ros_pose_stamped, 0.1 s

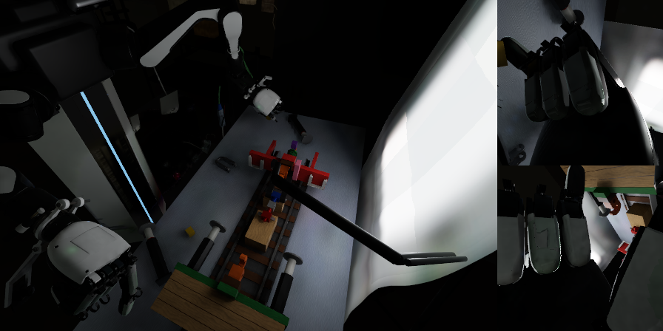R 347 -345 226, 14 2 -99, -98 -14 -15, 68, tips 37 114 70, 38 21 77, 23 74 8, 39 72 -5, 53 72 -17. L 291 498 74, -2 9 -100, 97 -26 -4, 18, tips 29 -95 71, 31 -50 72, 20 -74 9, 32 -73 -5, 47 -73 -20. Camera 619 -317 679, -32 60 -73, 88 47 0
right_pose: {position: {x: 0.3465, y: -0.3445, z: 0.2259}, orientation: {x: -0.752, y: 0.655, z: -0.046, w: 0.057}}
right_gripper: {position: 0.0683}
right_thumb: {thumb_x: 0.0372, thumb_y: 0.1142, thumb_z: 0.0702}
right_index: {index_x: 0.0385, index_y: 0.0209, index_z: 0.0769}
right_middle: {middle_x: 0.0234, middle_y: 0.0737, middle_z: 0.0082}
right_ring: {ring_x: 0.0387, ring_y: 0.0718, ring_z: -0.0049}
right_little: {little_x: 0.0528, little_y: 0.0724, little_z: -0.0166}
left_pose: {position: {x: 0.2911, y: 0.4981, z: 0.0744}, orientation: {x: -0.793, y: -0.608, z: -0.020, w: 0.041}}
left_gripper: {position: 0.0177}
left_thumb: {thumb_x: 0.0289, thumb_y: -0.0953, thumb_z: 0.0715}
left_index: {index_x: 0.0309, index_y: -0.0502, index_z: 0.0723}
left_middle: {middle_x: 0.0195, middle_y: -0.0739, middle_z: 0.0089}
left_ring: {ring_x: 0.0320, ring_y: -0.0729, ring_z: -0.0048}
left_little: {little_x: 0.0474, little_y: -0.0727, little_z: -0.0198}

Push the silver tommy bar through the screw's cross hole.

right_pose: {position: {x: 0.3481, y: -0.3163, z: 0.2278}, orientation: {x: -0.750, y: 0.655, z: -0.015, w: 0.089}}
right_gripper: {position: 0.0752}
right_thumb: {thumb_x: 0.0372, thumb_y: 0.1140, thumb_z: 0.0702}
right_index: {index_x: 0.0385, index_y: 0.0211, index_z: 0.0768}
right_middle: {middle_x: 0.0233, middle_y: 0.0737, middle_z: 0.0082}
right_ring: {ring_x: 0.0386, ring_y: 0.0718, ring_z: -0.0050}
right_little: {little_x: 0.0528, little_y: 0.0724, little_z: -0.0167}
left_pose: {position: {x: 0.3150, y: 0.4824, z: 0.1101}, orientation: {x: -0.813, y: -0.582, z: -0.013, w: 0.030}}
left_gripper: {position: 0.0000}
left_little: {little_x: 0.0473, little_y: -0.0727, little_z: -0.0199}
